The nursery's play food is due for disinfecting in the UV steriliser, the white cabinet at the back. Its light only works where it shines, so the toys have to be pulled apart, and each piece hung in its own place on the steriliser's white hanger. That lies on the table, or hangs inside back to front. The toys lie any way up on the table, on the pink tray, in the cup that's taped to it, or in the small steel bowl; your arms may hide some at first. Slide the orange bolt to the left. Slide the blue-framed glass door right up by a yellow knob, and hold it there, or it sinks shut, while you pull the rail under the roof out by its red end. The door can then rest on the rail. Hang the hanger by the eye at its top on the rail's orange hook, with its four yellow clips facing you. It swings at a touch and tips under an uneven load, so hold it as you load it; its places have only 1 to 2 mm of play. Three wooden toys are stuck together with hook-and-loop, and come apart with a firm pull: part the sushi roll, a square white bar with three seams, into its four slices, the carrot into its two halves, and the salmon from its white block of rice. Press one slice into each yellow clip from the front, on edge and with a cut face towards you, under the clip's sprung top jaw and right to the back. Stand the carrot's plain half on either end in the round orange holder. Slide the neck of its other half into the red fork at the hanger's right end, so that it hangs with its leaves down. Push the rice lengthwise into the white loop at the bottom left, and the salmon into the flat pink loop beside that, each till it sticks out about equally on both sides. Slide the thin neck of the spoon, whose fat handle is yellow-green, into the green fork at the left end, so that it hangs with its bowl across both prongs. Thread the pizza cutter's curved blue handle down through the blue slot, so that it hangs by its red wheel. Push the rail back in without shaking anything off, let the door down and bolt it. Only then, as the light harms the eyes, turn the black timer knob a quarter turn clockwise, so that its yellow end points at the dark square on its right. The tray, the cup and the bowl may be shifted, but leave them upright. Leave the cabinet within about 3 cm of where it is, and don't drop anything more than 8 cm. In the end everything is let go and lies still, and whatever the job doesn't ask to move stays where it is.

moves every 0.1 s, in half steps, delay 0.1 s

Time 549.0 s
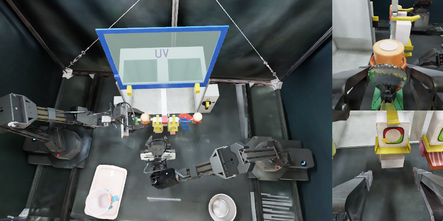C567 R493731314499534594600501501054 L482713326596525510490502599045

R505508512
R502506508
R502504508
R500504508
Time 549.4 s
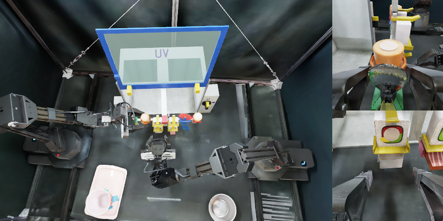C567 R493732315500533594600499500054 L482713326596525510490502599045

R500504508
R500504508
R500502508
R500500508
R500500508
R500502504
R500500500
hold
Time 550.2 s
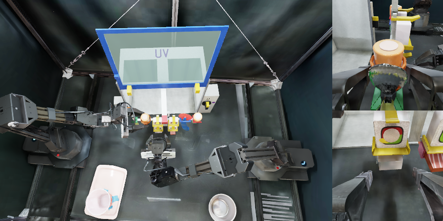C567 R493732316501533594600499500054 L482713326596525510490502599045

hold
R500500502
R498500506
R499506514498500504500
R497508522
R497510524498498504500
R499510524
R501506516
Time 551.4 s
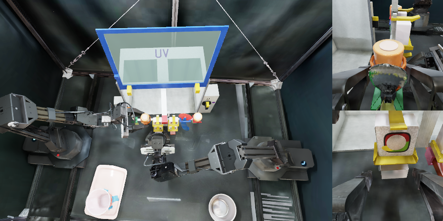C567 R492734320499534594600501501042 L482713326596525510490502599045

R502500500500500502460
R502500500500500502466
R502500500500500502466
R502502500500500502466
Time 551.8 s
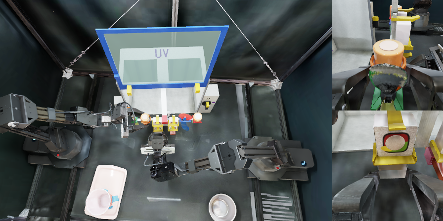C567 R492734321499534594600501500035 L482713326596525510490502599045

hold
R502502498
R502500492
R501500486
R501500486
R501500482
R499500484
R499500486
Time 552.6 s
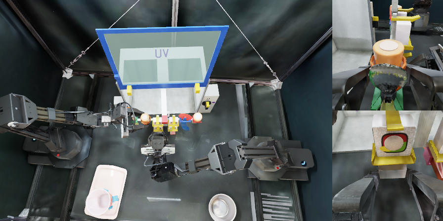C567 R492734320500533594600501500035 L482713326596525510490502599045

R499500488
R499500488
R500500490
R499502488
R500502490
R500500490
R500500494
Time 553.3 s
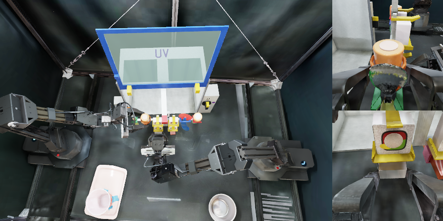C567 R492734319499534594600501500035 L482713326596525510490502599045

R500502494
R500500494
R500500494
R500500494
R500502494
R500500494
R500502494
R500500492
R500500494
R500500494
R500500494
R502502494
R500500494
R500500494
R500500494
R500500494
R500500494
R502500494
R500500494
hold
R500500496
R500500494
R500500494
R500500492
R500500494
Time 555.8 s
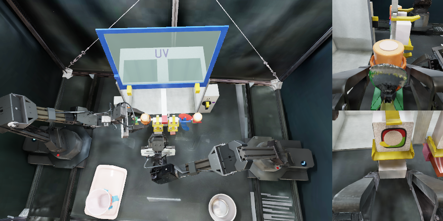C567 R492734318499534594600502500035 L482713326596525510490502599044

R500500496
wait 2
R500500496500498500518
R500500496500498500518
R500498498500500500516
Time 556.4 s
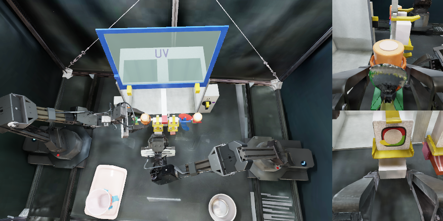C567 R492734318499534594600502501049 L482713326596525510490502599044

R502498496
R501492480 L502500500500500500519
R500486460 L500500502502500500519
R511484447500496496500 L500500500500500500516
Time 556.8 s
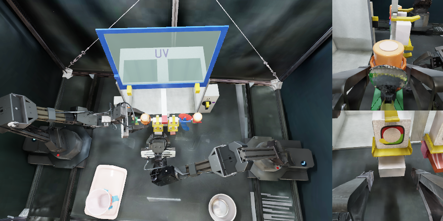C567 R493733315500534594600502500051 L482713326596525510490502599059

R521482445502494490500
R548484460503492480500
R569480475505490474500 L496502500
R563480487505492478500 L496500500
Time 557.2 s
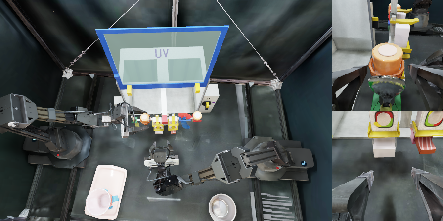C567 R499733307499532595600491504051 L482713326596525509490502599061

R568480491505490476500 L484496499
R576480492505488472500 L472494497
R572478491505488474500 L466494500
R572476489505486476500 L458496500
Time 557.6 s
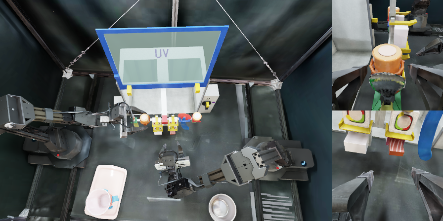C567 R511731305497528596596476510051 L480712325597524509491502600061

R577474486505484476500 L452498498
R575474486503484476500 L454496498
R573468484503482478500 L454498498
R575464484503480480500 L454498496
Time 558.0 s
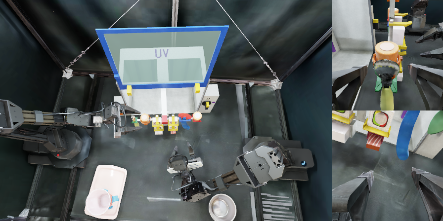C567 R523727302492526596591462518051 L474710324597524509491502600061

R577458484503478480500 L452500496
R571452485499478486500 L456498496
R567446485496478490500 L456498498502500504500
R563444485494478494500 L458496500
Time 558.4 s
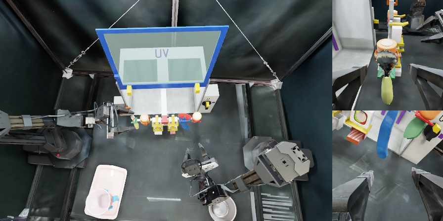C567 R534718298481527594584454530051 L467707324597523509491501600061

R546462492496484496500 L470502499
R542448492490484502500 L480486501506494508500
R544428490482480509500 L484468501509490512500
R536408490475480519500 L496448500511488512500
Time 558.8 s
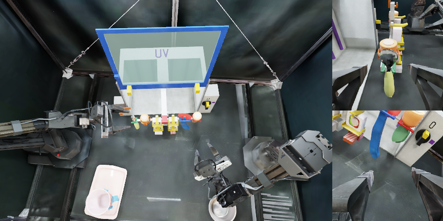C567 R542707295470532590581459542051 L463704324596526512488498599061

R528406495471484523500 L508440502511486514500
R512414505471494523500 L518448501507484512500
R502422510473500523500 L522458499505482512500
R494438510479502519500 L516470503501488512500
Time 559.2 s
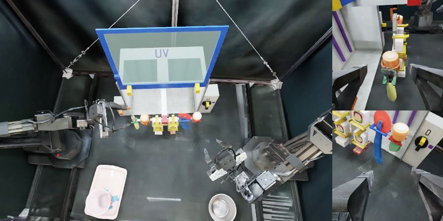C567 R545691294459542581583480553051 L465694324592532521480493598061

R494466508488502511500 L510484502502488506500
R487462517490506508500 L510494500502488506500
R489474513492506504500 L514494499506488502500
R483458523488510511500 L524484495512488503500
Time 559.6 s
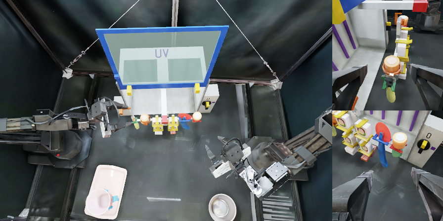C567 R544683296458545579585491551051 L466692323590536526473497596061

R481448525487510513500 L528476499516488505500
R474440541487516513500 L532478496512482507500
R470442551489522513500 L532484496510478506500
R469446560490526510500 L534486494510476506500
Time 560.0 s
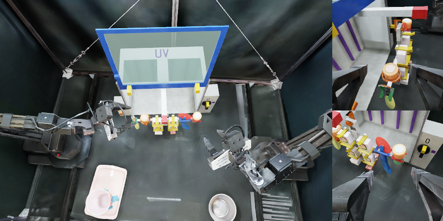C567 R540673302461548578590502544051 L471689322586537537465489593061

R476468539496516504500 L522490497508484504500
R476480547498518500500 L524490497510482502500
R475486559500522498500 L528488497512478501500
R472484579500530498500 L534486492516474501500
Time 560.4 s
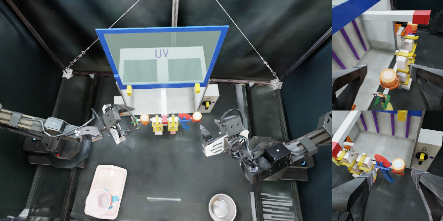C567 R537667310469550581594507532051 L476688320580537547455484588061

R474494585500530496500 L534488490518474501500
R478502587500530492500 L532490492518472499500
R480508587500528490500 L532488490518472499500
R485508559500518494500 L520490495514482499500
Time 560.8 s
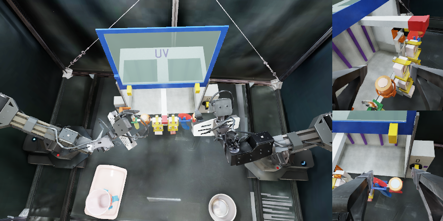C567 R534666324485551585599505514051 L482688318571533562443476578061

R489512561502518494500 L524488493516478497500
R487518569502520490500 L530486491520470493500
R489518559502518490500 L524488491518476493500
R494512542500512494500 L523486487520474491500
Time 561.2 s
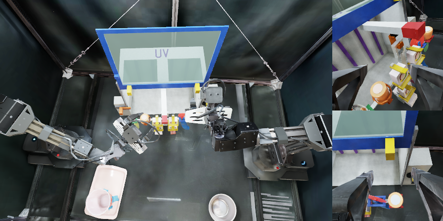C567 R533667335497551586600502502051 L486687316562526573433470568061

R495508518 L527484489521468489500
R494508510 L531482484523462487500
R494508510 L533480482521460483500
R494508510 L529480483519458479500
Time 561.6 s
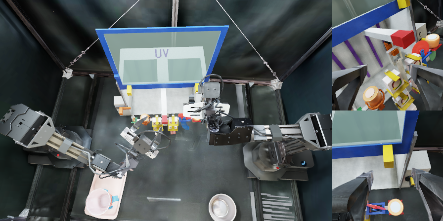C567 R533667336499551586600502500051 L492686313547514587419468549061

R494506508 L525480483517458477500
R494506508 L523480483513460475500
R494506508 L521478481509460474500
R494506508 L512482491505472482500
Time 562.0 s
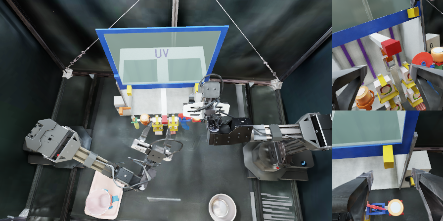C567 R533667336499551586600502500051 L498686310527503596407475526061

R494506506 L508480494503474480500
R494508506 L508480496501474478500
R494506508 L506480498503474478500
R494506508 L504480498501476480500
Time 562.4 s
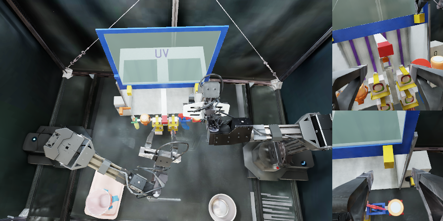C567 R533667336499551586600502500051 L501685307514500599402485513061

R494506508 L504480500499476480500
R494508506 L504478498497476478500
R496508508 L500480502499482482500
R496504506 L496480504499484484488
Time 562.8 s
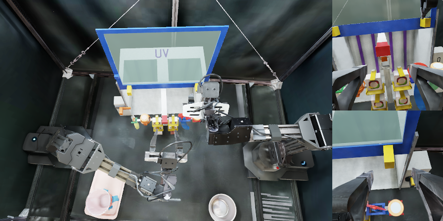C567 R533668336499551586600501500051 L503684306502501600400494502061

R496504506 L498482504499486486488
R496504504 L494480504500490490493
R496504504 L494484508502494494500
R496504504 L492482508502496494500
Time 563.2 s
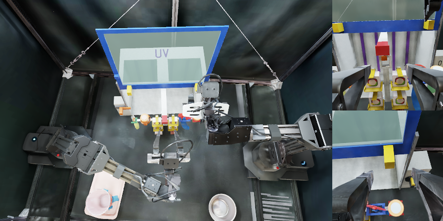C567 R533668336499551586600501500051 L503684305498501600400498498050

R498504506 L492484508502496496500
R498504504 L492482508502496496500
R496504504 L492482508502496496500
R496504504 L492482508502496496500
R496504504 L492482508502496496500
R498504506 L492482508500496496500
R496504504 L492482508502496496500
R498502504 L492482508502496496500
R500502504 L492482508502496496500
R498502504 L492482508502496496500
R500502504 L492482508502496496500
R498502504 L492482508502496496500
R498502504 L492482508502496496500
R498500504 L492482508502496496500
R498502504 L492482508502496496500
R498502504 L492482508502496496500
R498502504 L492482508502496496500
L492482508502496496500
L492482508502496496500
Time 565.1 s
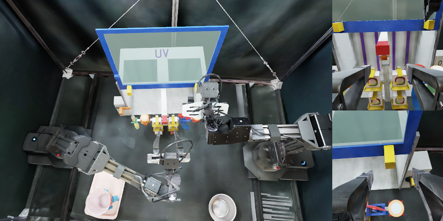C567 R532668337499551586600501501051 L503684305498501600400498498050

L494482508
L494484506
L496488504
L496488502
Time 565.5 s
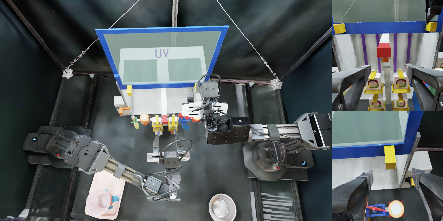C567 R532669337500551586600500500051 L503684306497500600400498497050

L496488502
R498504506 L496486502
R499506512 L494484502
R497516528500498500500 L490478504
R498524538 L488474507500500496500
R500528538 L486474509500500494500
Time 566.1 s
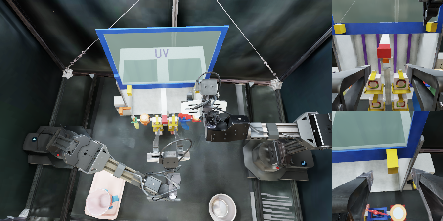C567 R531670341498551586600502501051 L502683306497500600400499497050

R500526532500498498500 L486474511
R501520518 L489480523
R502514508 L491484530
R502510500 L494488532
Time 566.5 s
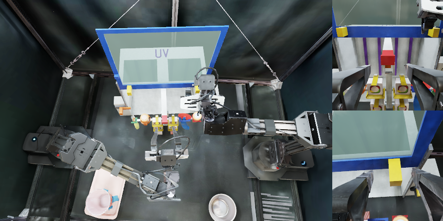C567 R531672345497551586600502502051 L501680309496500600400501496050

R502508498 L493490528
R504508500 L493490522502500498500
R504508500 L495490520
R502508498 L495492520
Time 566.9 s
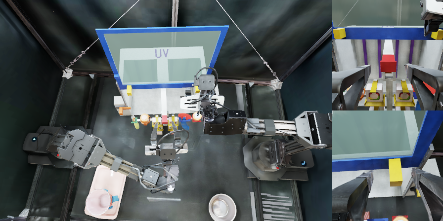C567 R531672345497551586600502502051 L501680313496499600400501496050

R504508500 L495490518
R504508498 L495490514
R504508500 L495490512
R504506500 L494488506
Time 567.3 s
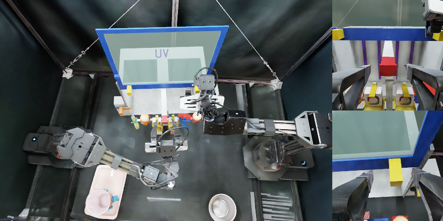C567 R531672345497551586600502502051 L501680315496499600400501496050

R504506500 L496490504
R506508500 L496490504
R504508500 L494490504
R504506498 L496490502
R504506498 L496490502
R504508500 L494492502
R504508500 L496490502
R504504498 L496490502
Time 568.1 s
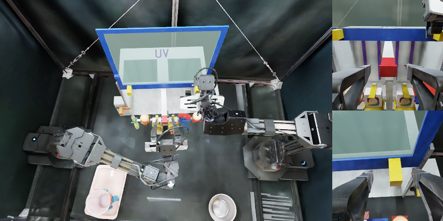C567 R531673345497551586600501502051 L501680315496499600400501496050

R502504498 L496490502
R502504500 L496490502
R502504498 L496492502
R502504498 L496490502
R502504498 L496490502
R502504498 L496490502
R504504500 L496490502
R504504500 L496492502
R502504498 L496490502
R502504498 L496490502
R502504498 L494490502
R502504498 L496490502
R502504498 L494490502
R504504500 L494490502
R502504500 L494490502
R502504500 L496488502
L496490502
R502502500500500498460 L496492500500502500460
R502502498500498498460 L498494500500502500460
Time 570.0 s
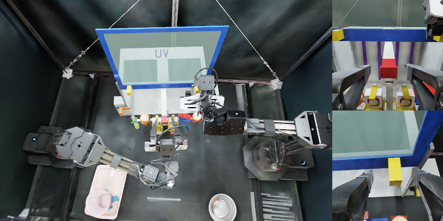C567 R531673345498551586600501502039 L501680315496499600400501496038

R502502500500500498461 L498494500500502500462
R502502500500500500480 L496494500500500500481
R498502498498498500485 L496494500500500500480
R498502498500498500485 L496494500500500500480
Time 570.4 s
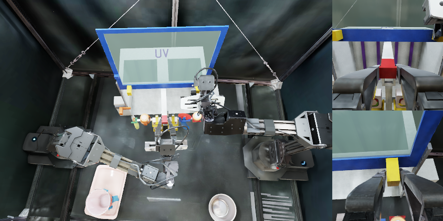C567 R532673345499551586600500502016 L501680315497499600400501497020

R496502498500498502485 L496494502
R496502498 L496494502
R498494500 L496494500
R498488498 L496494500
R498474498 L496494500
R498458500 L496494502
R498450500 L496494500
R498448500 L496494500
R498458500 L496496502
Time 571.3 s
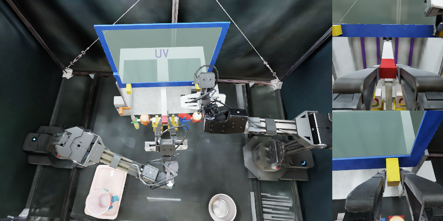C567 R532668345499552586600499502016 L501680315497499600400501497020

R498468500 L496496504
R498478500 L494496510
R498482500 L495494516
R498482500 L493496524
